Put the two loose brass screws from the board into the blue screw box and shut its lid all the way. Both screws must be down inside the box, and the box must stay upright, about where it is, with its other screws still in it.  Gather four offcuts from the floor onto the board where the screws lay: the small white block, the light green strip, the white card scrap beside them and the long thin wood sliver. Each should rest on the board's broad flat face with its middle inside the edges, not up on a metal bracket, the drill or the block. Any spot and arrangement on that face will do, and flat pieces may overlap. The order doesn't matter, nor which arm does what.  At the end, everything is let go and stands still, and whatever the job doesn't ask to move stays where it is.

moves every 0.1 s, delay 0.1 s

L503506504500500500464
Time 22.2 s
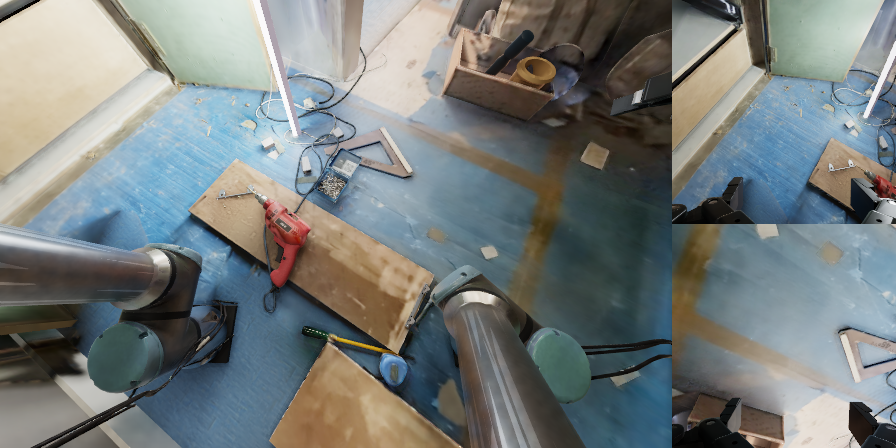C571 R617563318497589546400495504087 L351485294501587549600499500088

L506512507500500500464
L516529517499503501464
L524543526497506502490
L535564538495510503480
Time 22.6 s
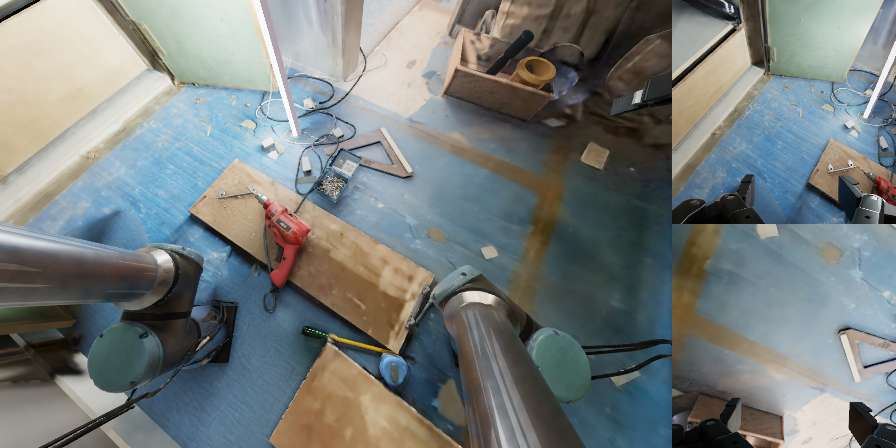C571 R617563318497589546400495504087 L353488296502587549600499499064

L544580547493513504500
L550591553492516504500
L554598557492517505500
L556602558492518505500
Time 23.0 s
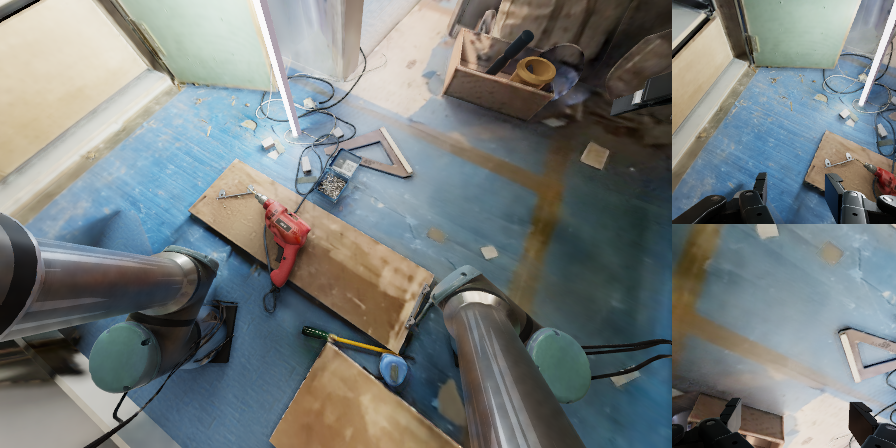C571 R617563318497589546400495504087 L362505306504590544599501489051

L557603559492518505500
L557604560491518505500
L558604560491518506500
L558604560491518506500
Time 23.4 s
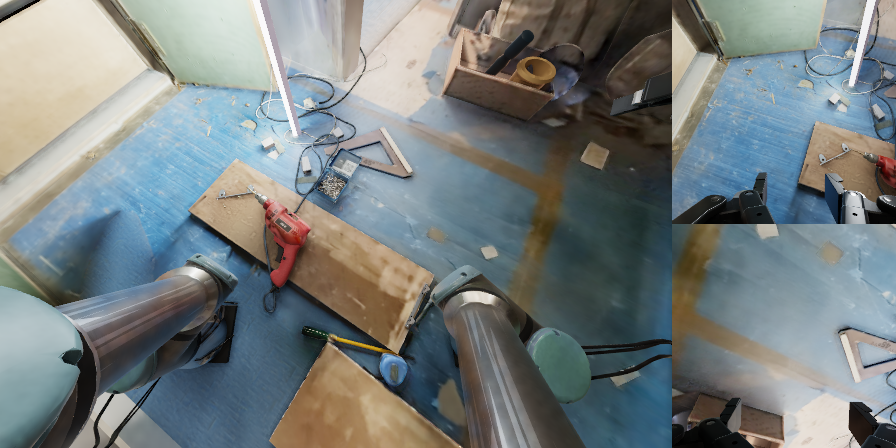C571 R617563318497589546400495504087 L374529321506593536596503474051

L558604560491519506500
L558604560491519505500
L558604560491519505500
L558604559491519505500
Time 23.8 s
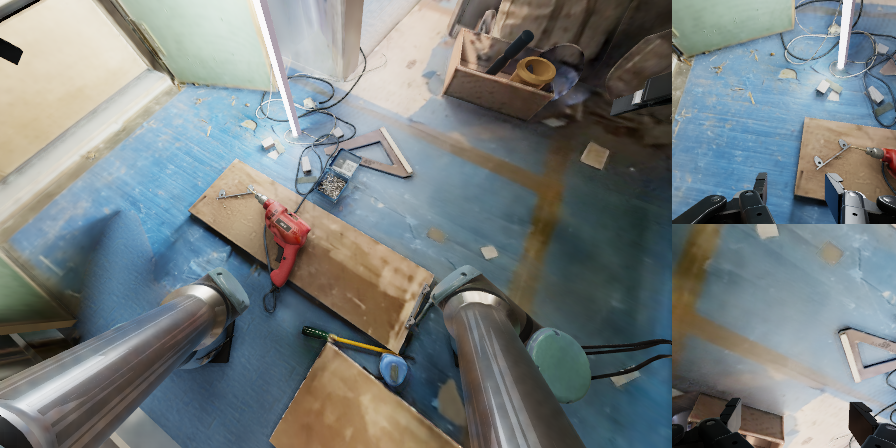C571 R617563318497589546400495504087 L388554336507596528591505459051

L557604559491518505500
L557604559491518505500
L557605559491518506500
L557605559491519506500
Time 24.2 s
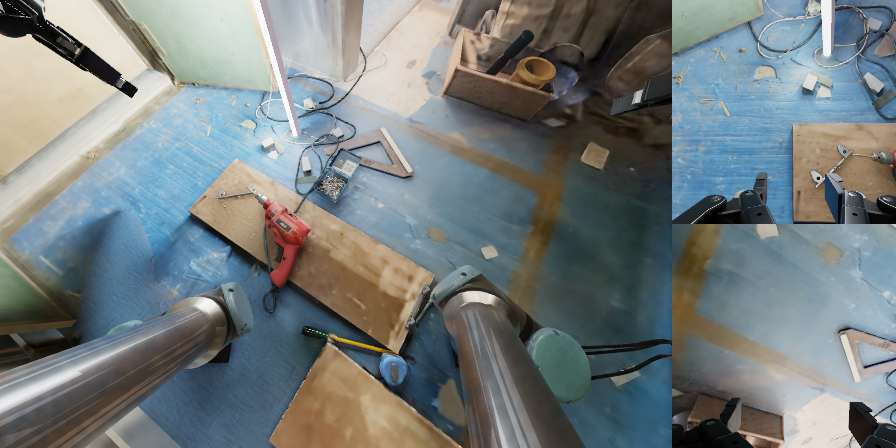C571 R617563318497589546400495504087 L401578350507598520583505445051

L557605559491519506500
L556605559491519505500
L556605558491519505500
L553605556491518505500
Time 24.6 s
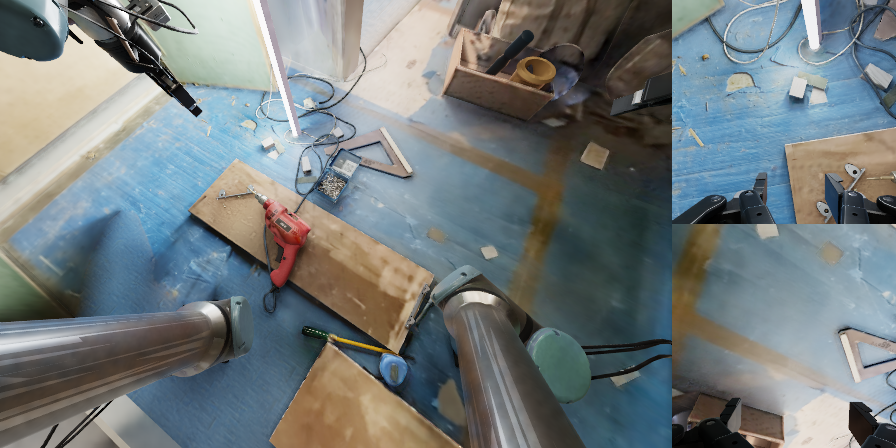C571 R617563318497589546400495504087 L414603365505599511573504432051

L550605553491518505500
L544601547492516505500
L539596541493514504500
L531583532495510503500
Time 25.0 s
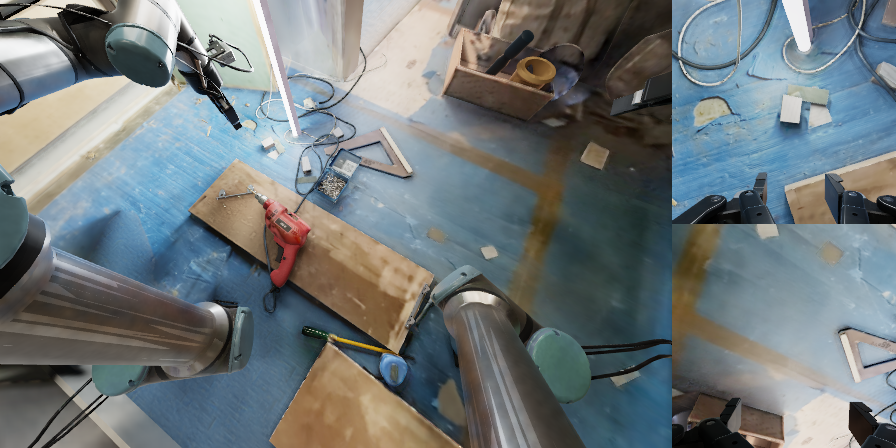C571 R617563318497589546400495504087 L426628378502600504563502422051

L525572526497506502500
L518554518498503501500
L513540513
L508526508
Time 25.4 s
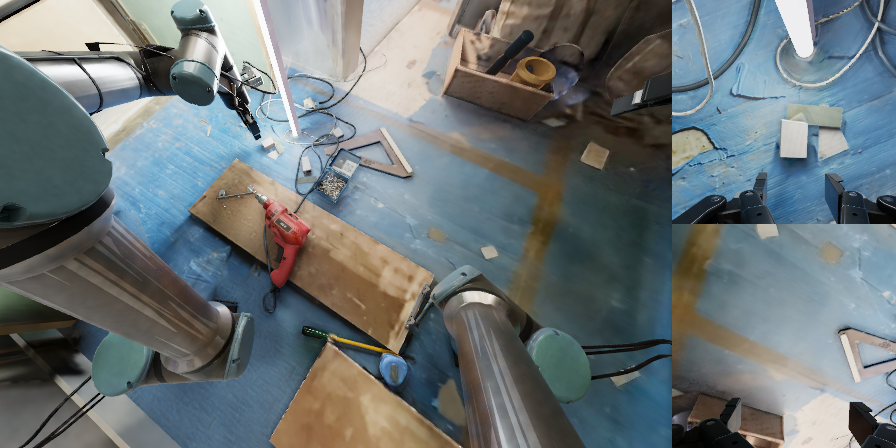C571 R617563318497589546400495504087 L432646385500600500557500418051

L504515505
L502508503
L501504502
L501502501
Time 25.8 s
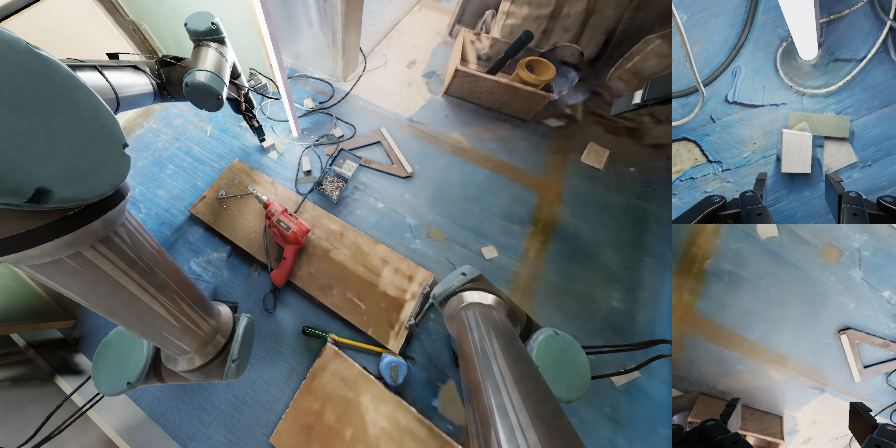C571 R617563318497589546400495504087 L434650386500600500557500418051

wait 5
L504504503500502500500
L509507506
L511518507500504500500
L511529507500505500500
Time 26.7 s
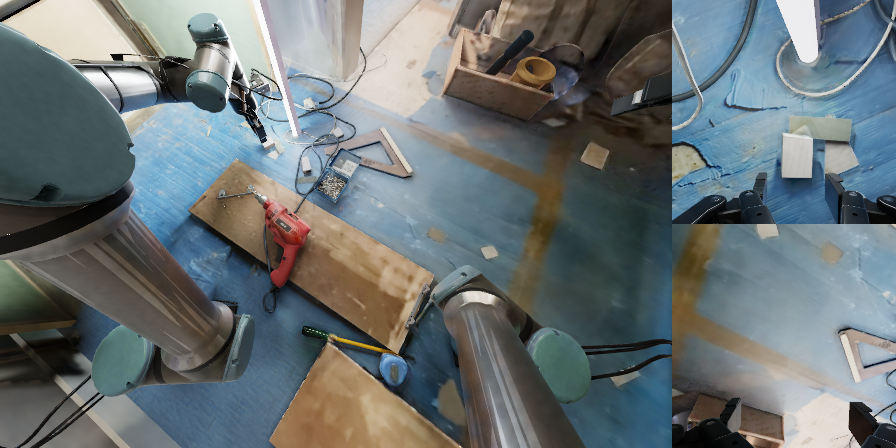C571 R617563318497589546400495504087 L435652387500600500557500418051

L508530505500505500500
L505528503500504500500
L503520501
L502513500
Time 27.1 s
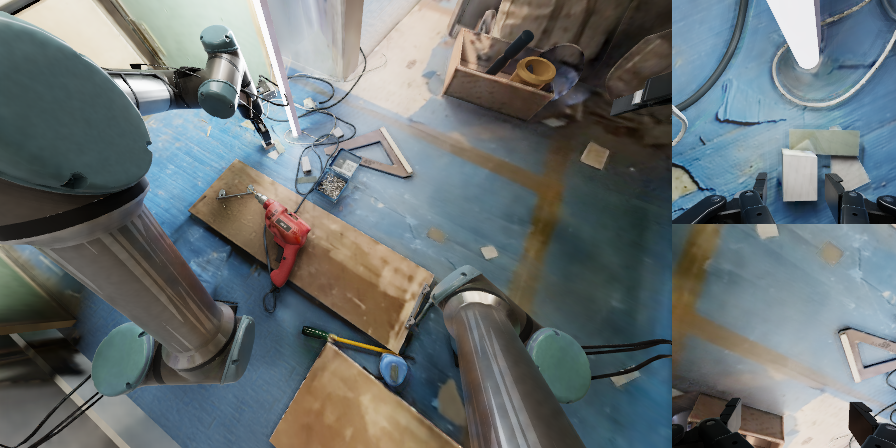C571 R617563318497589546400495504087 L437658389500600500553500416051

L501508499
L500504499
L500502499
hold
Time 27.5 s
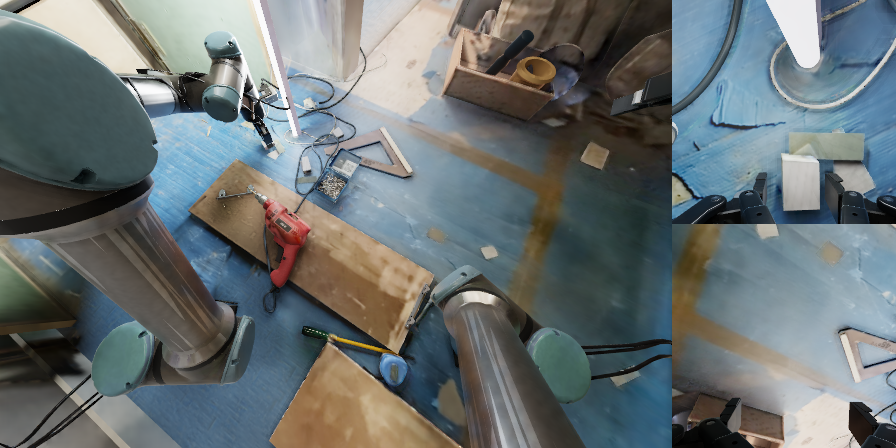C571 R617563318497589546400495504087 L437660389500600500553500415051

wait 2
L500501499
L500502499
L500503500
L500503500
L500503501
L500503501
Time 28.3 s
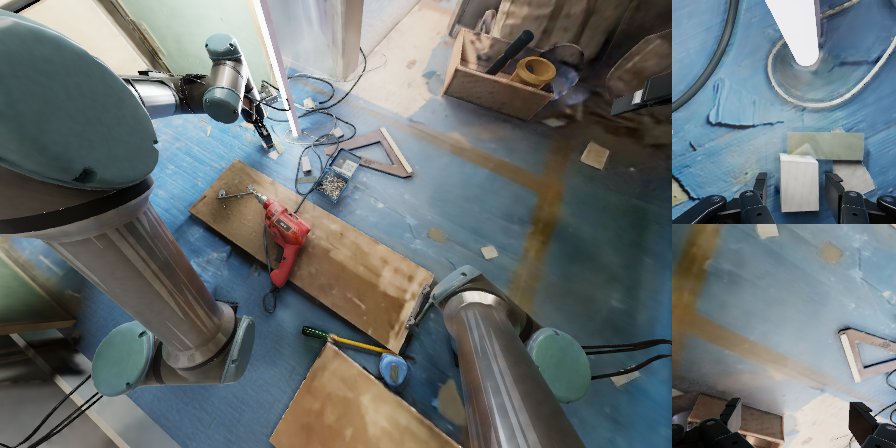C571 R617563318497589546400495504087 L437661388500600500553500415051

L500503501
L500504500
L500503500
L500503500
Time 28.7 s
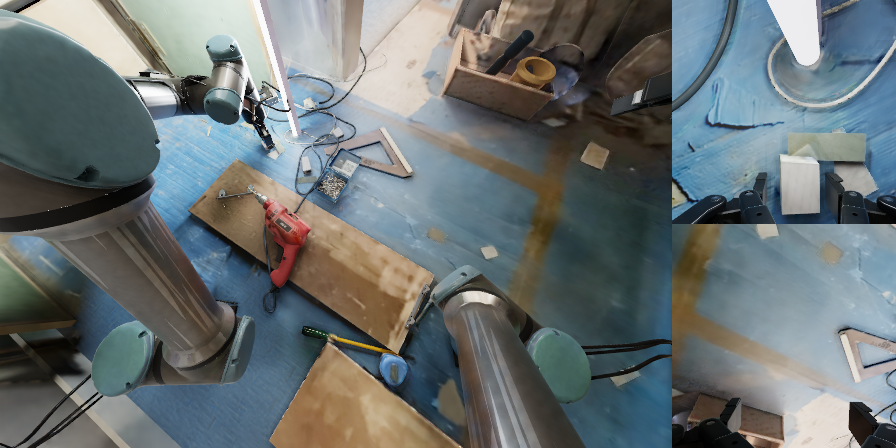C571 R617563318497589546400495504087 L437662388500600500553500415051

L500503500
L500503501
L500503501
L500504501
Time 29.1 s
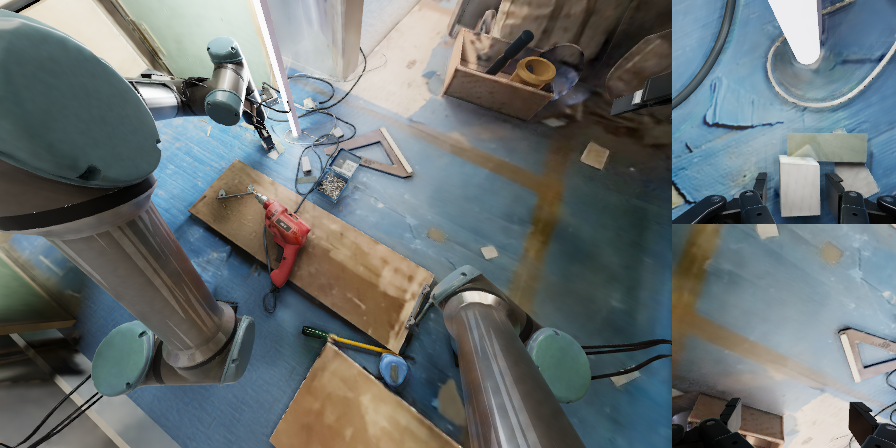C571 R617563318497589546400495504087 L437663388500600500553500415051

L500503501
L500504500
L500504500
L500503500
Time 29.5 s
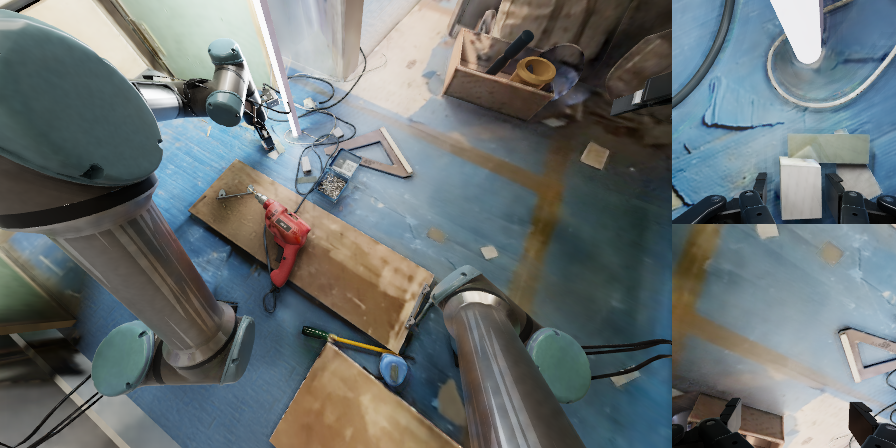C571 R617563318497589546400495504087 L437664388500600500553500415051

L500503500
L500503501
L500503501
L500503501
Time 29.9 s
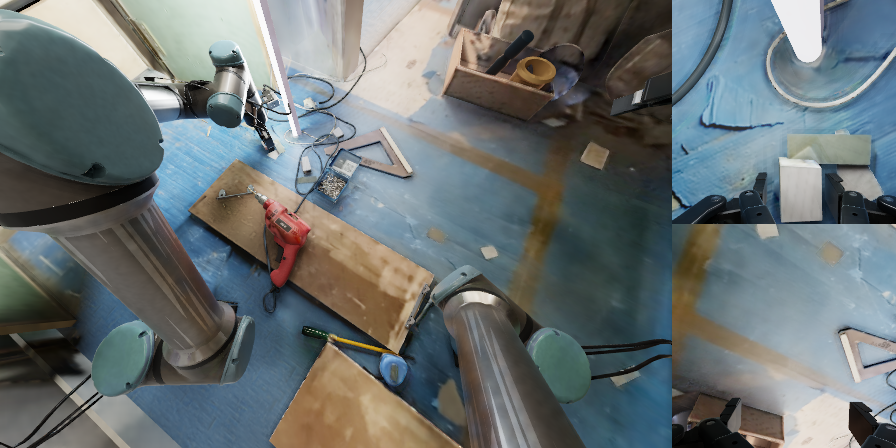C571 R617563318497589546400495504087 L437665388500600500553500415051

L500500500
hold
L500499499
L500498499
L500497499
L500496499
L500495500
L500494501
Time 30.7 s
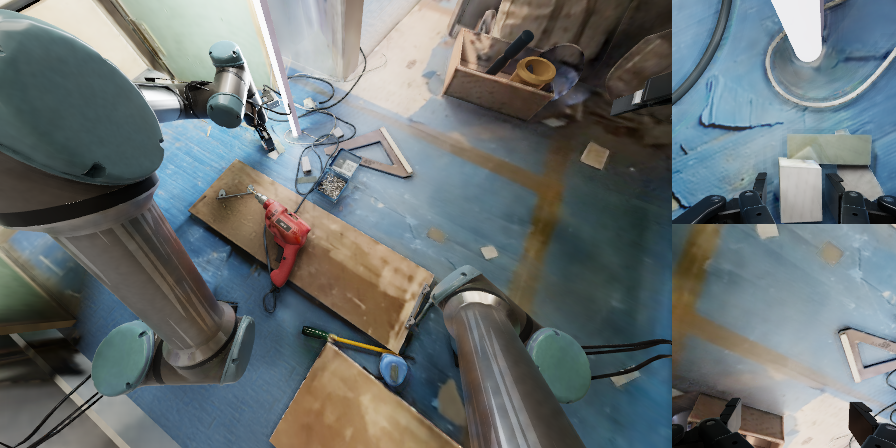C571 R617563318497589546400495504087 L437665388500600499553500415052

L500495501
L500495502
L500493502
L500491502501499500500
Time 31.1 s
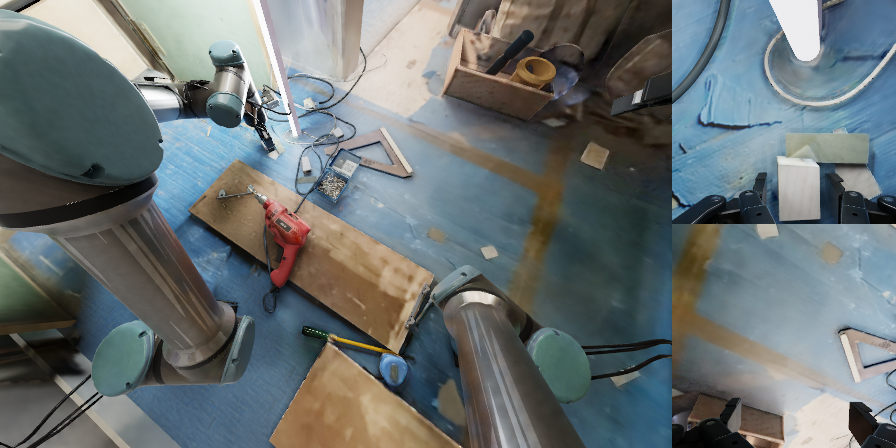C571 R617563318497589546400495504087 L437664388500600499553499415052

L500491502
L500493502
L500495501501500500460
L500496501501500500460
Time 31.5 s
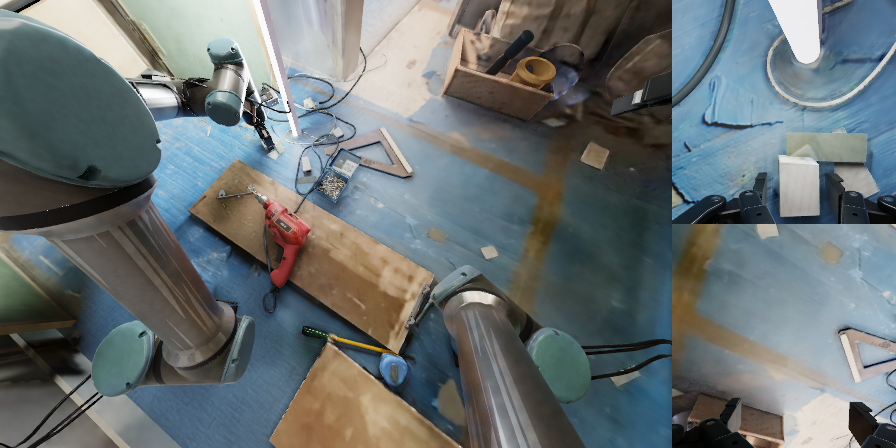C571 R617563318497589546400495504087 L437663388500600500553500415052

L500497501501500500460
L500498501
L500499500500500500464
L500500500500500500469
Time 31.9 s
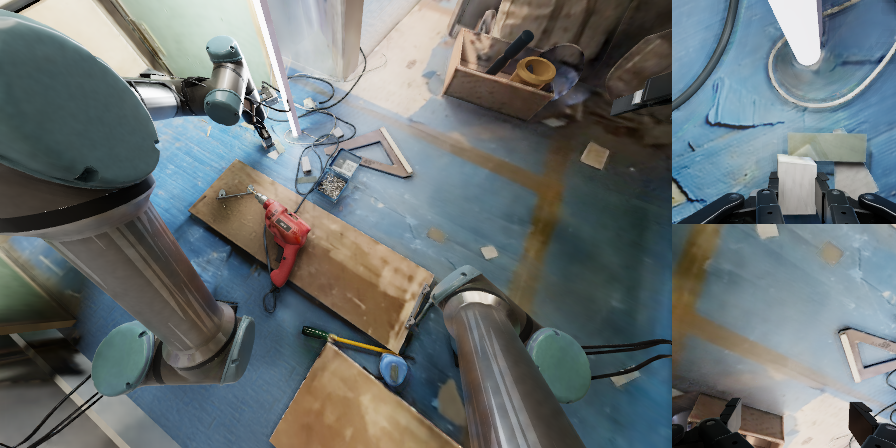C571 R617563318497589546400495504087 L437662388500600500553500415031

L500500500500500500469
L500500500500500500469
L500492500
L500484500
L501468492500495500490
L501453484500491500490
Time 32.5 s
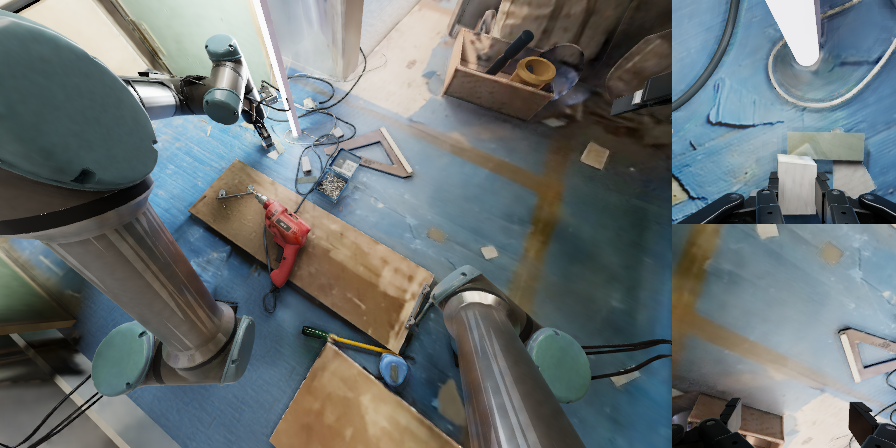C571 R617563318497589546400495504087 L437660388500600500553500415031

L503456459500487500490
L505464435500484500490
L507478411500483500490
L509488394500481500490
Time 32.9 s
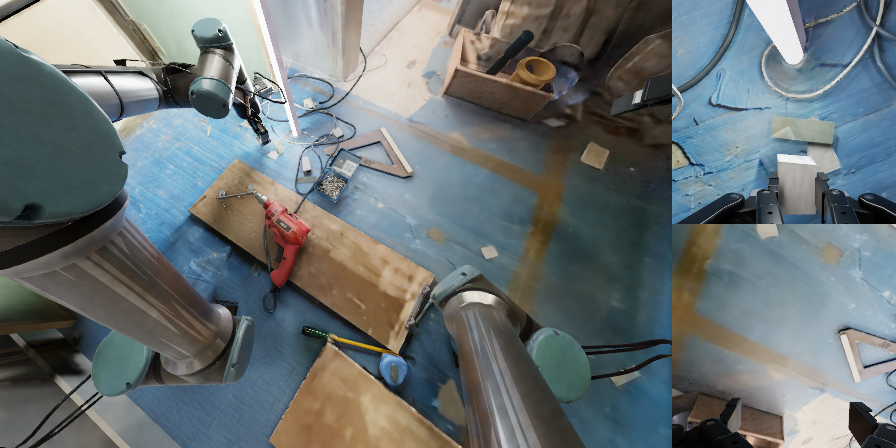C571 R617563318497589546400495504087 L438650380500600501561500421031

L509495390500482500490
L509499390500482500490
L508509406500485500490
L507518422500486500490
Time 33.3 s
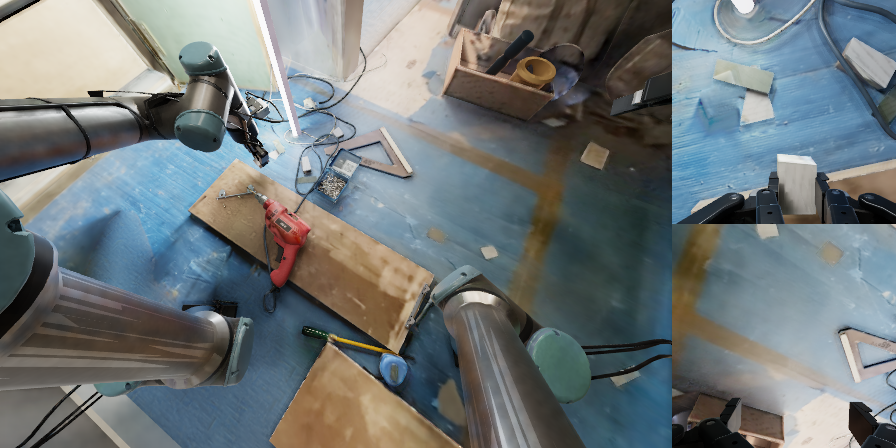C571 R617563318497589546400495504087 L440648355500600501572500431031

L505522446500490500490
L503523466500494500490
L501519481500497500490
L501514491
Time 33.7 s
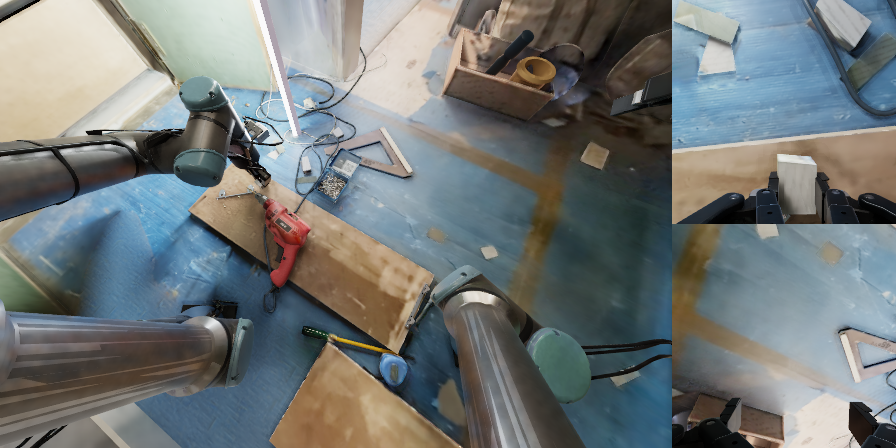C571 R617563318497589546400495504087 L442652340500600501578500438031

L500510496500499500514
L500507498499499500514
L500505499499500500514
L500503499499500500514
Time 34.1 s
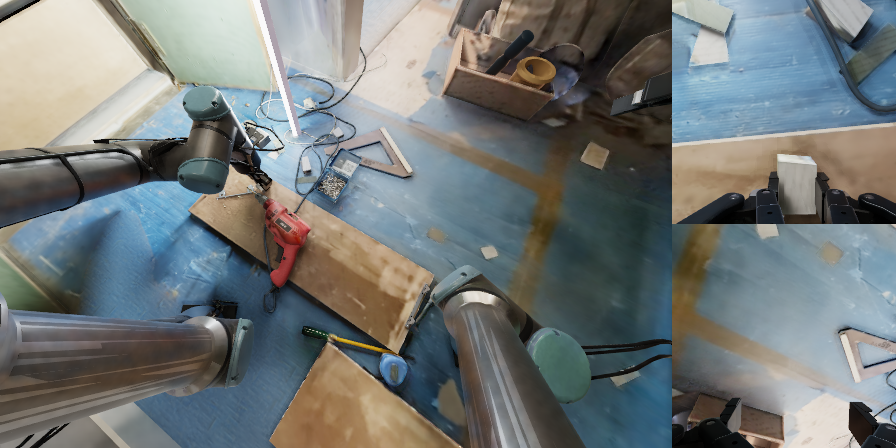C571 R617563318497589546400495504087 L442655338500600501579501438033

L500502499499500500511
hold
hold
hold
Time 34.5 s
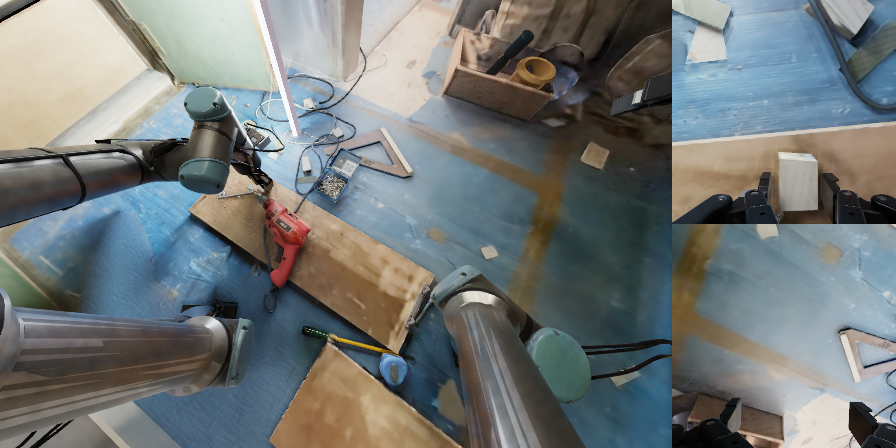C571 R617563318497589546400495504087 L442655338500600500579500438045

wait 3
L500493501
L500487501
L502479509501490500500
L504473517501480500500
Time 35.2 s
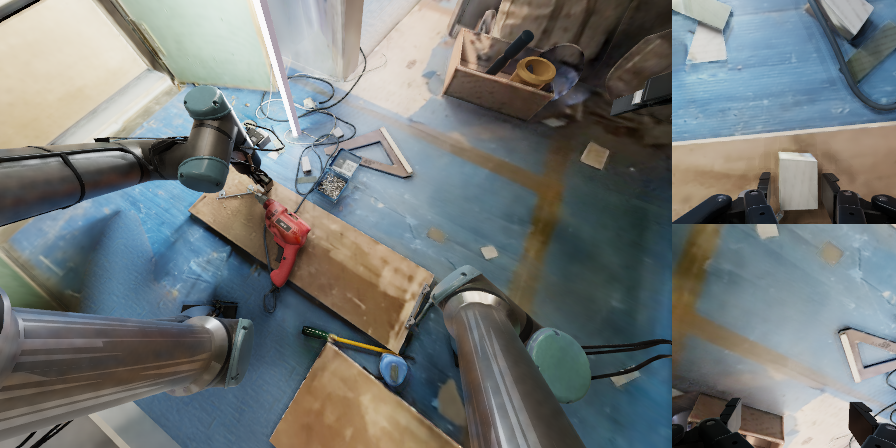C571 R617563318497589546400495504087 L442654338500600499579500439046

L509478536501464500492
L513485554501452500492
L517493570500441500492
L520499582500433500490
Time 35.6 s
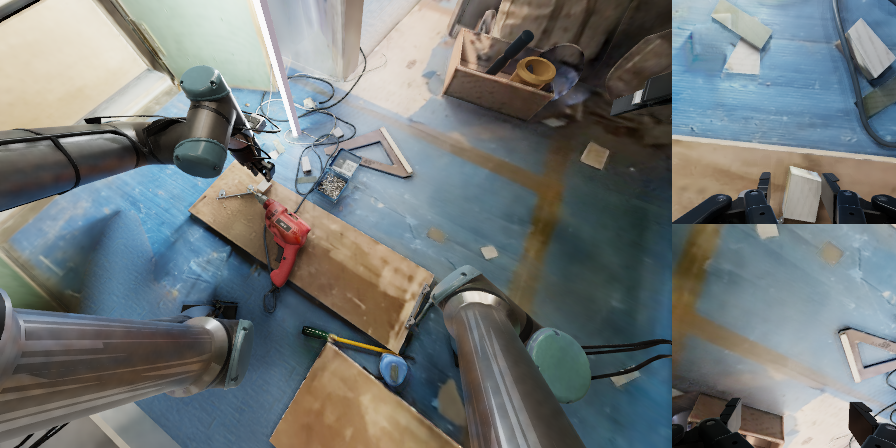C571 R617563318497589546400495504087 L443649346500600500592500461042

L521502584500432500500
L521503584500433500500
L518503574500441500500
L516503565500449500500
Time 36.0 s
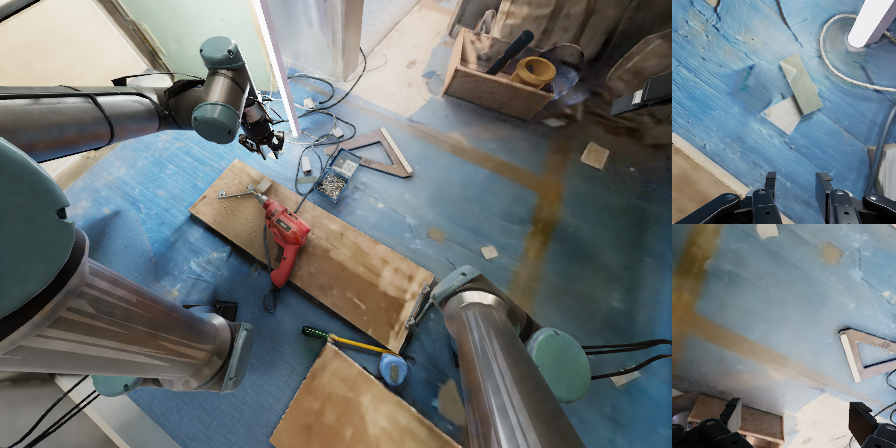C571 R617563318497589546400495504087 L448649366500600500599500515036

L512503549500463500500
L509502536500475500500
L506502523500486500500
L503501513500492500500
